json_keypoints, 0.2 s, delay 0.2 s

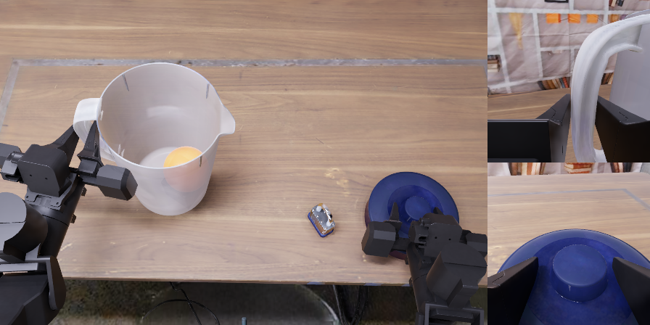R 407 -298 63, 92 -11 -38, -12 -99 -1, 66. L 476 228 229, 98 -20 0, -20 -98 -1, 15. Camera 152 1 794, 43 0 -90, 0 -100 0
{"right": {"points": [296.3, -285.3, 107.7, 412.0, -255.4, 63.1, 401.6, -341.1, 62.2]}, "left": {"points": [358.9, 252.7, 228.3, 472.8, 211.2, 228.5, 479.9, 245.2, 229.0]}}

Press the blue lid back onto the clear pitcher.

{"right": {"points": [296.3, -285.2, 107.7, 412.0, -255.1, 63.1, 401.5, -341.3, 62.3]}, "left": {"points": [358.9, 252.9, 214.7, 474.2, 218.0, 212.5, 478.3, 237.5, 211.3]}}
